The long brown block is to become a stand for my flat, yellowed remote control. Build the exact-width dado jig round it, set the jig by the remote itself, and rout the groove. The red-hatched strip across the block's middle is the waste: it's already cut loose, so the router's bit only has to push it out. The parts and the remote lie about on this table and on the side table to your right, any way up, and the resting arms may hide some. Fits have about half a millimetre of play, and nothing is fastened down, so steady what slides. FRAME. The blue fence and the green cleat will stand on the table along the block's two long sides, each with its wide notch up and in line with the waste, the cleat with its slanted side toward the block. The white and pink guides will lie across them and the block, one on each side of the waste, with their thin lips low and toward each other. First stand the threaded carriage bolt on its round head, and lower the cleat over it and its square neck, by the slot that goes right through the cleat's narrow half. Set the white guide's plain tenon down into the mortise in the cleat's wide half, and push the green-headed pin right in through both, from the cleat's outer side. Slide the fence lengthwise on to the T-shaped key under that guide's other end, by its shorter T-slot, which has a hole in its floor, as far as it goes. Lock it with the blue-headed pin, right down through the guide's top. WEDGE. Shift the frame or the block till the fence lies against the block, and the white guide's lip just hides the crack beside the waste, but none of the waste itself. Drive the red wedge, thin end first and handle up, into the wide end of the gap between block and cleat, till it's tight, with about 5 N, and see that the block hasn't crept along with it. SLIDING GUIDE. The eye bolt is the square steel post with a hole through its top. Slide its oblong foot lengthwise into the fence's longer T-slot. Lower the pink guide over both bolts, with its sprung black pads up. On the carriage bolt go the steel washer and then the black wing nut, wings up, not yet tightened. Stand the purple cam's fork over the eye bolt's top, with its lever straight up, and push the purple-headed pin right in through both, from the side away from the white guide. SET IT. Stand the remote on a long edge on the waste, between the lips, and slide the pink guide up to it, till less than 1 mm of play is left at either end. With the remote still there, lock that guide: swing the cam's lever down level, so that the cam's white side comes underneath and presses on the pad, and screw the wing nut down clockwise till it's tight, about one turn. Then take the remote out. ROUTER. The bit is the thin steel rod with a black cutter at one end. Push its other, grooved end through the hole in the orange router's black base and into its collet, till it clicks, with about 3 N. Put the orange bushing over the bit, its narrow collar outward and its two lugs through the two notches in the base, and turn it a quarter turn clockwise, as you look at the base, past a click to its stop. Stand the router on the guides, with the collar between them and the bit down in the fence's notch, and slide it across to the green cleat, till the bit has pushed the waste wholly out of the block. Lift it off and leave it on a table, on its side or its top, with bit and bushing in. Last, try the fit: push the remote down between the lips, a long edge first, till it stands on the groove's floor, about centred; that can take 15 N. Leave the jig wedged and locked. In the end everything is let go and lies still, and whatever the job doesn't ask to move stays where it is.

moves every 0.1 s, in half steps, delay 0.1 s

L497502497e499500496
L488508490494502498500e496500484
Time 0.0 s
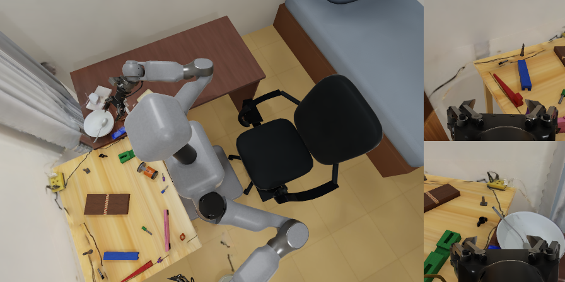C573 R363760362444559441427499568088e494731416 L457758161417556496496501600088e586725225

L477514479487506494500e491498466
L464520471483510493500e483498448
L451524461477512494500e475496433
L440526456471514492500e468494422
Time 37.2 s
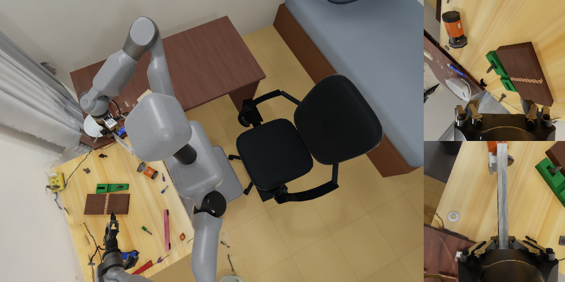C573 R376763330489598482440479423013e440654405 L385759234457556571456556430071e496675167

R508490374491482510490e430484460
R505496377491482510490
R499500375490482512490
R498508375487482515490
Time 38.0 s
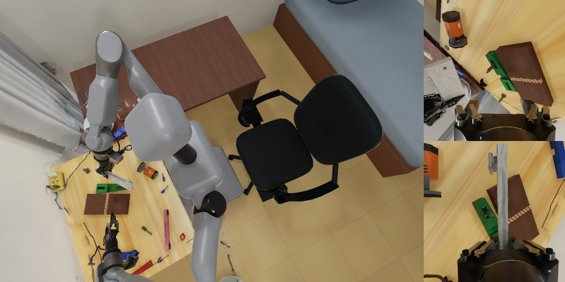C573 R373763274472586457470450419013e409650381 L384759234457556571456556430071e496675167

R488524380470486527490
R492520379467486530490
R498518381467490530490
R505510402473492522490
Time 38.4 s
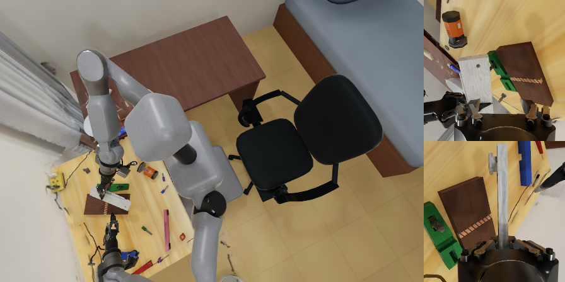C573 R369765248458564435491426433013e395655366 L384759234457556571456556430071e496675167

R508506425482494514490e460524420
R499496458490498507490e485504450
R502500486
hold
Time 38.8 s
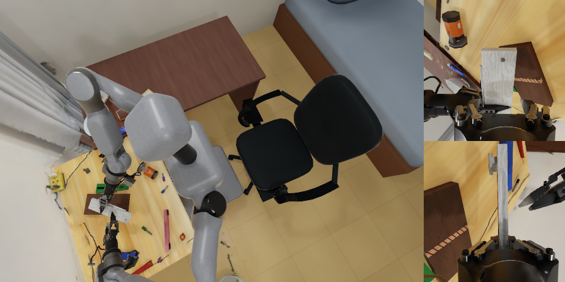C573 R370766239457556429498421439013e387659354 L384759234457556571456556430071e496675167

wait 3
L493510517
L485520531
L490524537
L491522533
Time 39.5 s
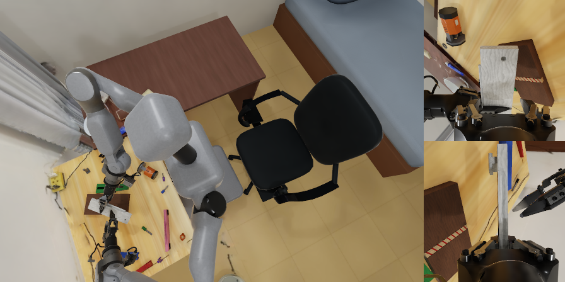C573 R370766239457556429497421439013e387659354 L382762238456556571457556429071e492675168

L494514521
L500510516
L500504508
L502502507
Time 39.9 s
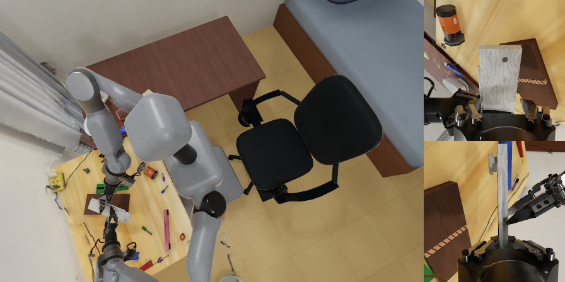C573 R370766239457556429497421439013e387659354 L380764240457556571457556429071e489675168

L503500505
L503502505
L503502505
L503500503
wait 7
L500500500500500500460
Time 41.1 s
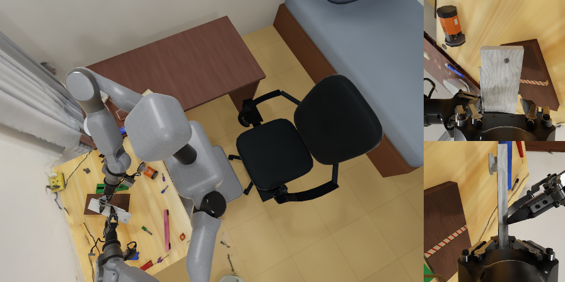C573 R370766239457556429497421439013e387659354 L381764241457556571456556429071e489675168

L500502500500500500460
L500502500500500500460
L499500502500500500460
L499500502500500500460
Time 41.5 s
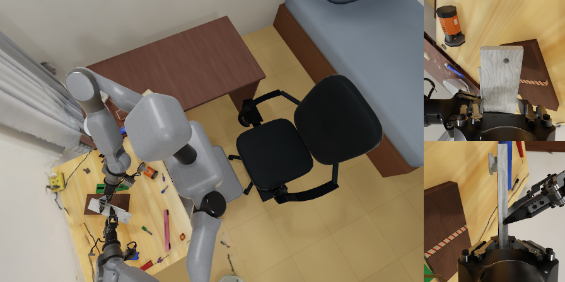C573 R370766239457556429497421439013e387659354 L381764241457556571456556429059e489675168

L500500500500500500460
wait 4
R500500500500500500514
R500500500500500500508
R500500500500500500506
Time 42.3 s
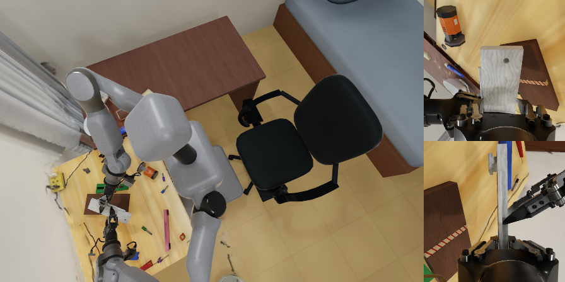C573 R370766239457556429498421439017e387659354 L381764241457556571456556429059e489675168

hold
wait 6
R506492510 L494508492
R512484516 L488514482
R516480523 L475526470495510503490
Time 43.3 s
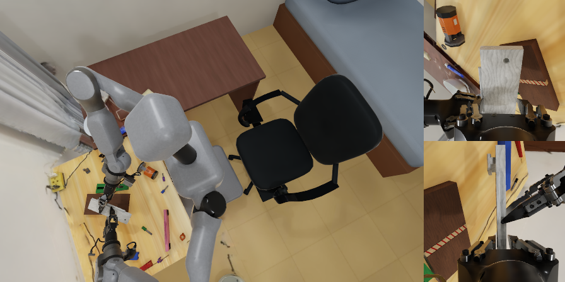C573 R371765240456555429498420439021e388658355 L380765240457556571456556430059e487675169

R519478528e534460514 L466534466490518507490
R521476531e540454511 L450534480480530513490
R521474529 L440530498475544516490
R524466527 L436524515470548517490
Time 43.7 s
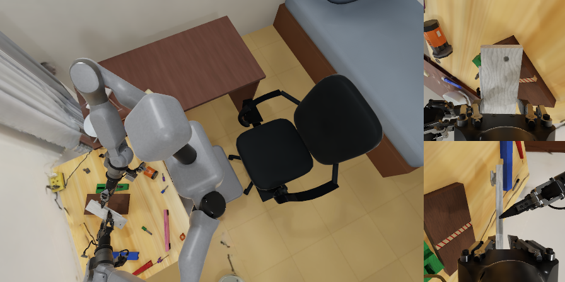C573 R374761246456556430497421439021e395652360 L374770237467560573439545435059e475676172

R524470534 L438516522472548519490
R514478554504490499500e573454550 L439508533474548520490
R503480571510482501500e598450567 L441510533474548520490
R465492590513480504500 L442514536474548520490
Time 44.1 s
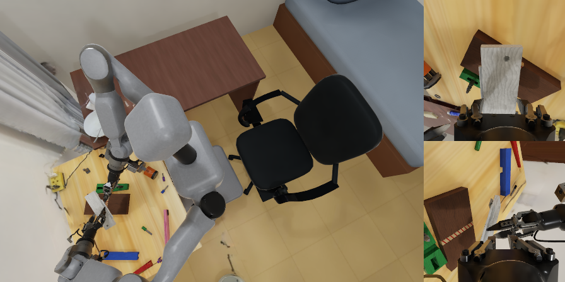C573 R378755254461557428501422437021e405646369 L363774243485572568414524456059e453676184

R447508595516474502500 L444518536474548520490
R421518598518474501500 L449532536474548520490
R414522592516474502500 L452546532474546518490
R409522589515476504500 L470546519482530512490
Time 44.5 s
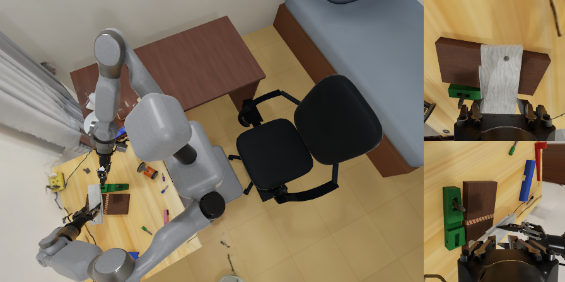C573 R370758273477566428516430430021e417643381 L353780251497583556401505488059e438678198

R413526588516476502500 L486538506492514506490e482536505
R415526588514478502500e470532519 L496522493495504503490e499532483
R414526592512482501500e467538520 L497504503
R429518576508488500500 L497496503
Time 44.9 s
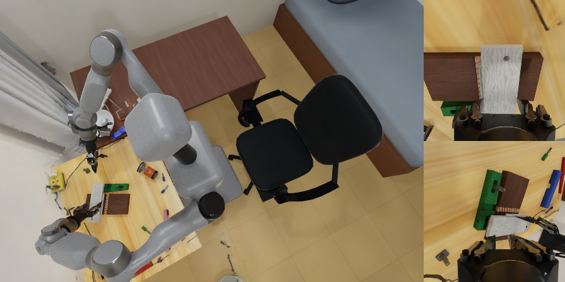C573 R353764293492574433533439428021e413648384 L351786252499587550400500498059e433684202

R446512560506492502500
R472506532 Le503514488
R489502511e498498493 Le503514488
Re498494491
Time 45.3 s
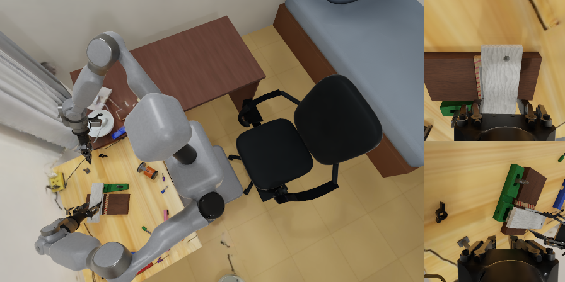C573 R346766300493575435536441428021e410651385 L351786252499587550400500498059e433685201

hold
hold
hold
L500504500496500501490
L500508500489500501490
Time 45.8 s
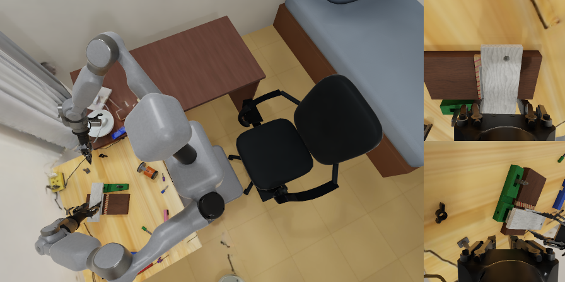C573 R346766300493576435536441428021e410651384 L350786252499587549400500498059e433685201

L501510502487500501490
L501508502494500500490e501508496
L502508499e502518486
L501506504
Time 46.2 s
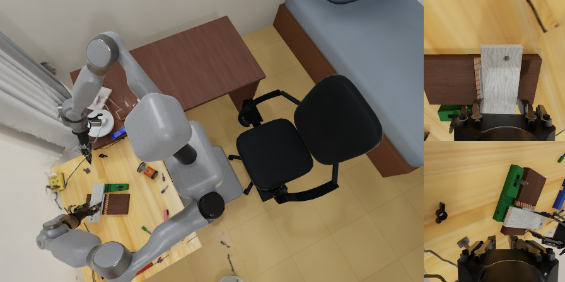C573 R346766300493576435536441428021e410651384 L350788252498590544400499498059e433685201

L501508504
L499508502
L499510502e501520490
L499510502e501524488
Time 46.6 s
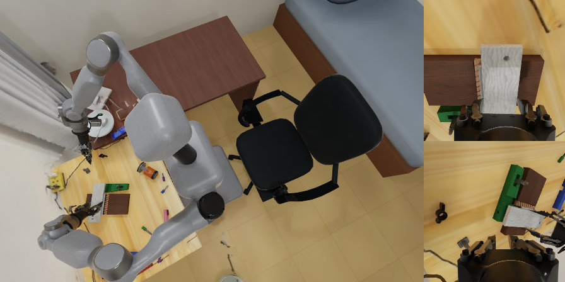C573 R346766300493576435536441428021e410651384 L351789252498590545400500497059e433687200

L499508502
L499506502
L500506500
L498508499
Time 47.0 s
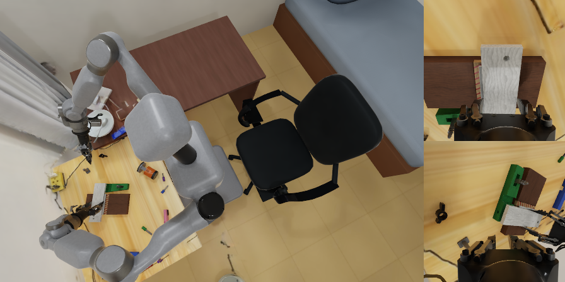C573 R346766300493576435536441428021e410651384 L351791252499589545400500497059e433690198

L498510499e500522492
L498510499e501524490
L499504504
L498502501
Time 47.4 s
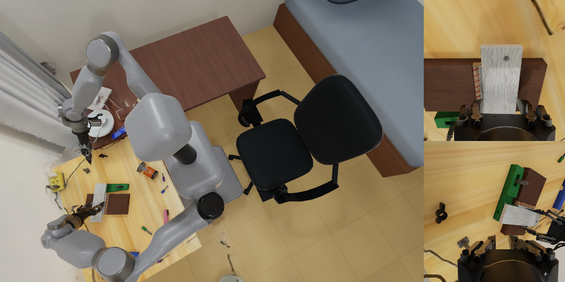C573 R346766300493576435536441428021e410651384 L351793252499589545400500498059e433693197

L498502499
L498504499
L498504499e502516492
L498504499e502520492
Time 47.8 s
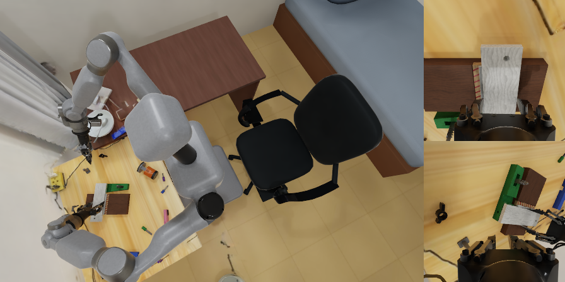C573 R346766300493576435536441428021e410651384 L351794252499590544400499498059e433694197

L499504502
L500504500
hold
hold
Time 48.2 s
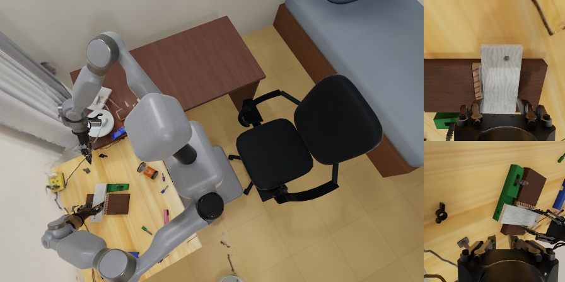C573 R346766300493576435536441428021e410651384 L351794252498589545400499497059e434696196

hold
hold
L500500500
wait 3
L500500500500500500514
L500500500500500500505
hold
hold
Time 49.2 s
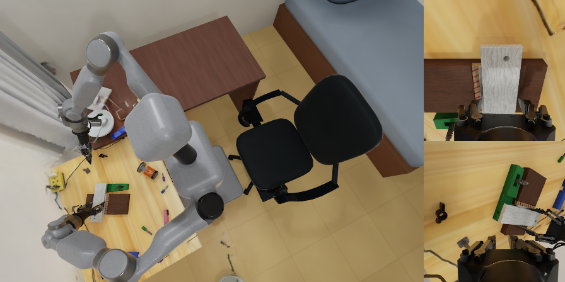C573 R346766300493576435536441428021e411650384 L351794252498589545400499497064e434696196

hold
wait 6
R500488479493516509507 L500490494
R499474458489532518507 L501478488
R526472435486542515505 L500460479498496501500
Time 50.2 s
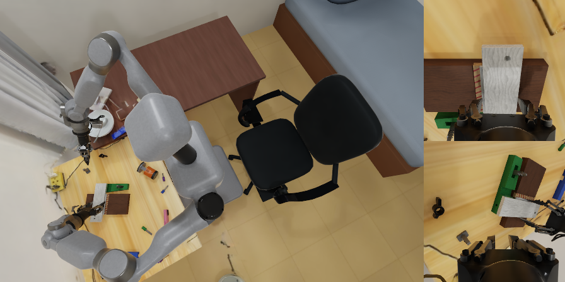C573 R343763296479571433530440426026e413649385 L351792251499589545400500498064e435694195

R537472421480548513500 L499450475494492500500
R561486407481542503500 L512432466487476496500
R576496399481538493500 L523418456479462494500
R585510397483530485500 L540414447481452493500
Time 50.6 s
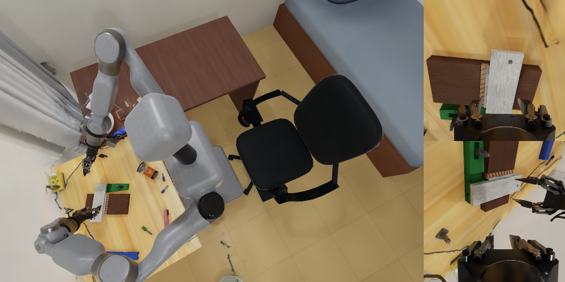C573 R348758282453561436510432428027e415648385 L353782245495592538401502483064e440686192

R588518400487522480500 L550418446488444492500
R586526406492516475500 L560436440494440492500
R588528406495510474500 L561448444500440494500
R587532412498508470500 L562466449507442496500e589410494
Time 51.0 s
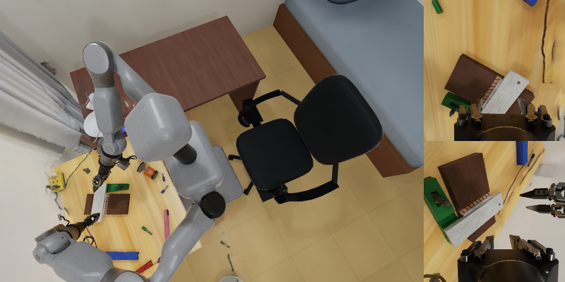C573 R366762260452564440483426435027e400653372 L364766232486595528422507438064e457671184

R587536412501506467500 L562478441507442498500e587400514
R579538416504504464500e469492394 L567496425509442498500
R579538418507502460500e486482388 L571504431517442499500
R574538419511500460500 L571516439528444504500e621504455
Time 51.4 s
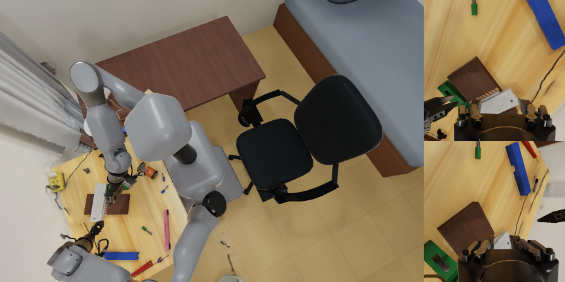C573 R382770246467576444463435434027e391655356 L374763221476593528450513414064e475660181

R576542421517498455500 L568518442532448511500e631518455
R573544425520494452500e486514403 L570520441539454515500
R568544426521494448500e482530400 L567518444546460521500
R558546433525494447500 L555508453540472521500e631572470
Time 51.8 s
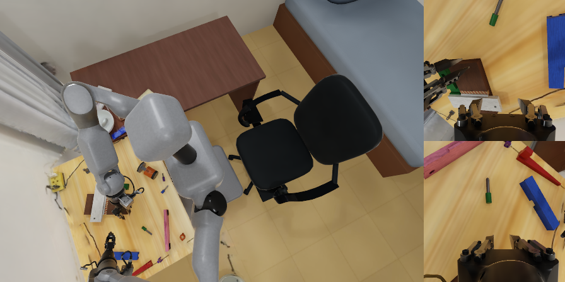C573 R400781231498590456446462425027e388657335 L386766209455580539481534408064e501667171

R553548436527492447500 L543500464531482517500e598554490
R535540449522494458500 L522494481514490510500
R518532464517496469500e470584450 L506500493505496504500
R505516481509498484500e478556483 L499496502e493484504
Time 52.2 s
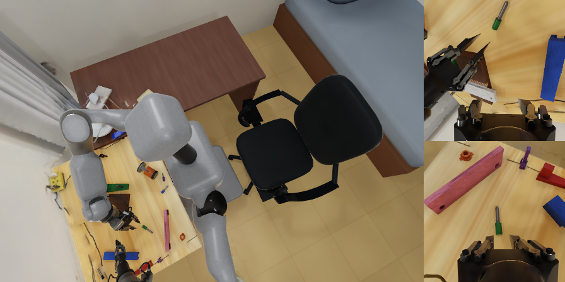C573 R411790222532591474443496418027e383669317 L393766203443567547487549414064e520678167

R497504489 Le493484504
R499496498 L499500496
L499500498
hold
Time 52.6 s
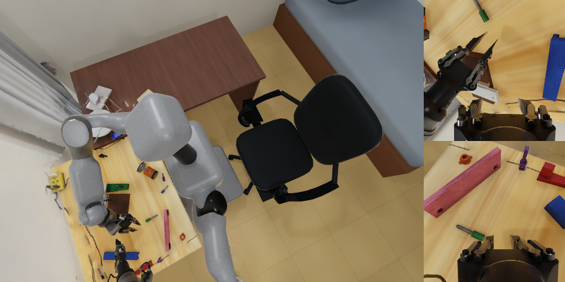C573 R411792220536590476443501418027e381675315 L393766203443567547487549414064e519677168

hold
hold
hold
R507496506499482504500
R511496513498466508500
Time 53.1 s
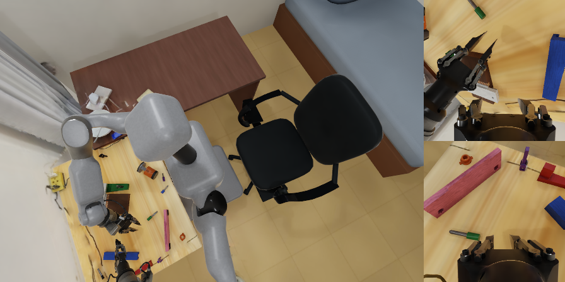C573 R412791221536590478448500414027e381675314 L393766203443567547487549414064e519677168

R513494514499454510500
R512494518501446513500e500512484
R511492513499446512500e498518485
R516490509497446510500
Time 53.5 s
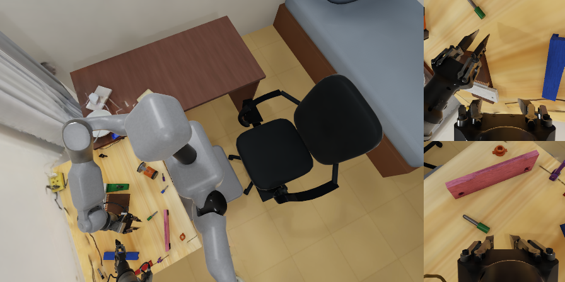C573 R414790225534593491484496401027e383675310 L393766203442567547487549414063e519677168

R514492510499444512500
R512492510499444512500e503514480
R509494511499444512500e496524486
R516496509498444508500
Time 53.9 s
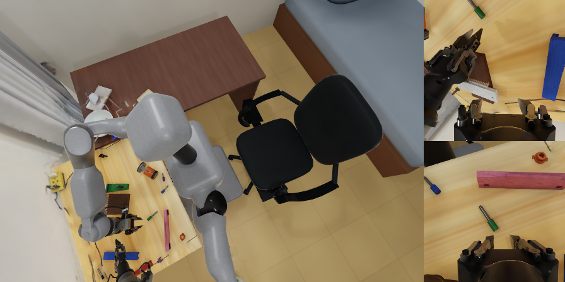C573 R416788227527596502522496402027e384675306 L393766203442567547487549414063e519677168

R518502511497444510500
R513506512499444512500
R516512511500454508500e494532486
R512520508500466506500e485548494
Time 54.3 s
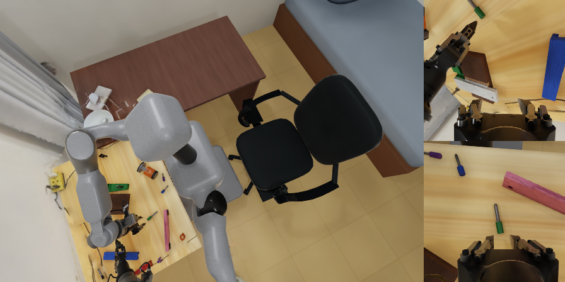C573 R418789230515598511562499422027e386678301 L393766203442567547487549414063e519677168

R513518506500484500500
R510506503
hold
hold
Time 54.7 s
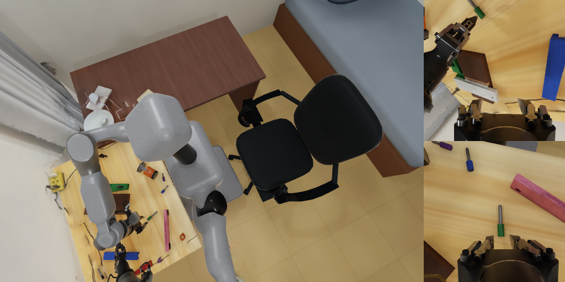C573 R419791230514598512567499426027e384683301 L393766203442567547487549414063e519677168

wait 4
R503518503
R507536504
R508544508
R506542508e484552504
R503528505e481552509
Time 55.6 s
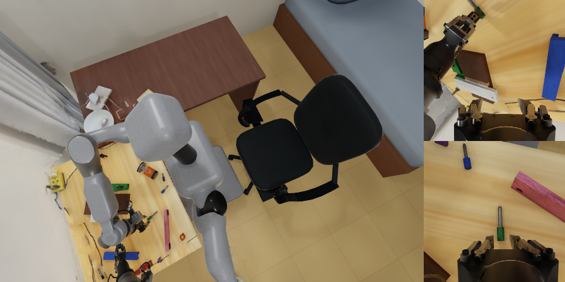C573 R420799231514598512568499427027e383687300 L393766203442567547487549414063e519677168

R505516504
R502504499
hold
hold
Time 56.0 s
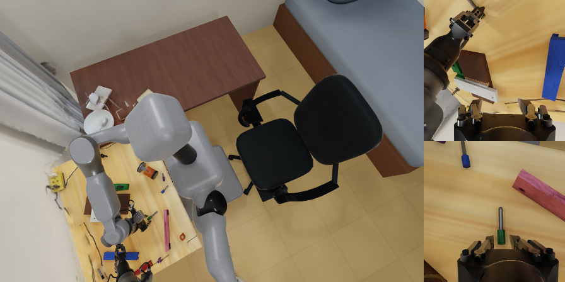C573 R421801232515598512568499427027e381692301 L393766203442567547487549414063e519677168

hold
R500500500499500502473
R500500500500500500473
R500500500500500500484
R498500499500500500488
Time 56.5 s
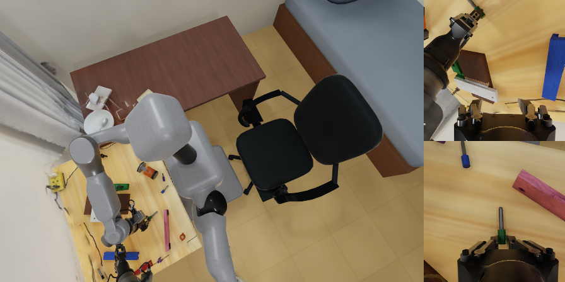C573 R421801232514598512568499426013e381692301 L393766203442567547487549414063e519677168

R500500500500500500488
R500500500500500500488
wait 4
R500486500
R500472500
R493450504500510500490
R489438509500520500490 Le490478507
